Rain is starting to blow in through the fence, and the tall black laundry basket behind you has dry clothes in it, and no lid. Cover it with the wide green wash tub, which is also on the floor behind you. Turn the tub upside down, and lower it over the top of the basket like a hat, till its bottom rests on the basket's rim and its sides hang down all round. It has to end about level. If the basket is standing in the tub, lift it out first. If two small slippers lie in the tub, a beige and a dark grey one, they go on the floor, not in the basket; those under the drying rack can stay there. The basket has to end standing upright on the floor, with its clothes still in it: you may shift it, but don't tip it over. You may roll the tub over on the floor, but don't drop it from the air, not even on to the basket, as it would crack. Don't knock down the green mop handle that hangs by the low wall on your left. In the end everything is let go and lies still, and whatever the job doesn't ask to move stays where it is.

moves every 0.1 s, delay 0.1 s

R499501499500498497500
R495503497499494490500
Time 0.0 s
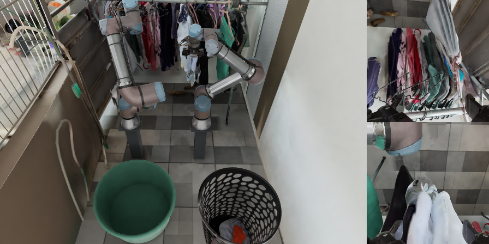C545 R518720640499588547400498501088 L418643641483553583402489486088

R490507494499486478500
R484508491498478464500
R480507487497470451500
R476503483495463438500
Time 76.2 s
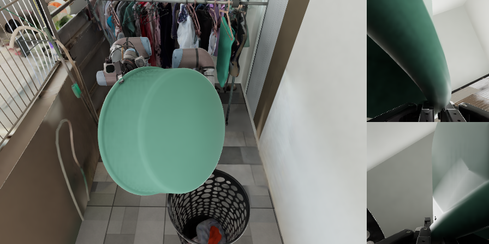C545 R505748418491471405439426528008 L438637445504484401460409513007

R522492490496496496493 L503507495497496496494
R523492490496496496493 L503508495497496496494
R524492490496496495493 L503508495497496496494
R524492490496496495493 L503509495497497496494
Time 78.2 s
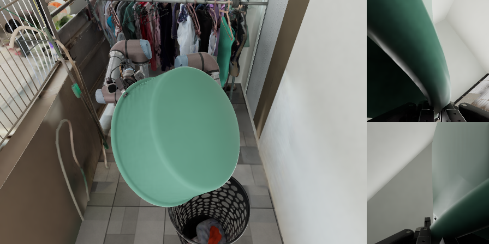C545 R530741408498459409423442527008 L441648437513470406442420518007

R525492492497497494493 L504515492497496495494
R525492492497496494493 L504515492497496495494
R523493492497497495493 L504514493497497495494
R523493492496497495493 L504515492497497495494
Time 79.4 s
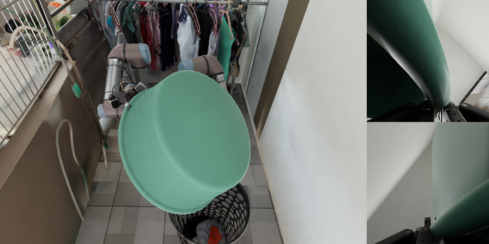C545 R547737403499453412415454525008 L444659431516461409431430518007

R523493493496497494493 L505519491497497494494
R524493494496497494493 L506520490498497494494
R524493494497497493493 L506521490498497494494
R524493494497497493493 L506522490498497494494
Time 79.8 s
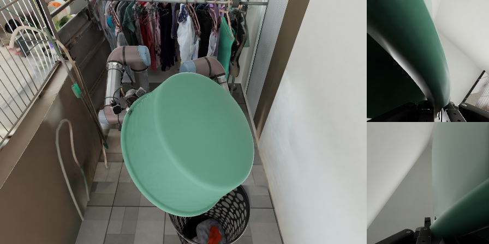C545 R553736401499451413412460524008 L445664428516458411427434518007

R524492494497497493493 L506522490497496494494
R524492493497497493493 L507521490497496494494
R522493494497497494493 L506520490497497494494
R521494494497497494493 L507519491498497494494
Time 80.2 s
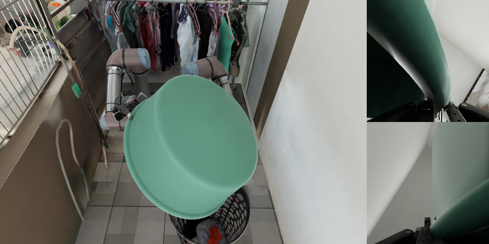C545 R558734400499450414409464522008 L446669426516455412424438518007

R521494495497497494493 L507520491498497494494
R520494495497497494493 L506520491498497494494
R520494496497497493492 L506521490498497494494
R520494496497497493492 L506521490498497494494
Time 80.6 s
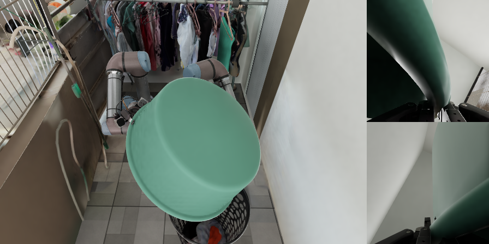C545 R562734399498448415407469521008 L448673423516453413420442517007

R520494496497497493492 L506522490498497494494
R520494496497497493492 L507522490498497494494
R519494496497497494492 L506520491498497495494
R518494496498498494492 L506520491498497495494
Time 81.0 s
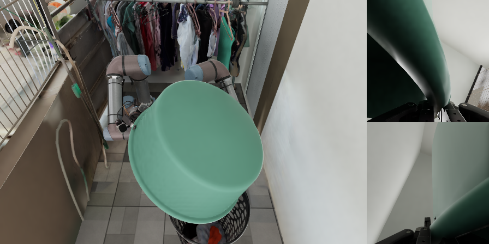C545 R567733398497447416405474519008 L449678421515451414417446516007

R517495497498498494492 L506520491498497495494
R517495497498498494492 L506521491498498495494
R516496497498498494492 L506521491498498495494
R516496497498498494493 L506521492498498494494
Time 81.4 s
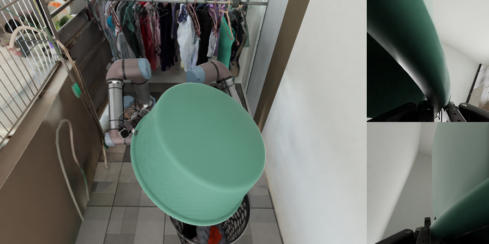C545 R572731397496445416404479518008 L450684418515449416414450515007

R516496497498497494493 L506522491498497494494
R516496497498497494493 L506522492499497494494
R515496498498497494493 L506521492499497495494
R514496498498498495493 L506520493499498495494
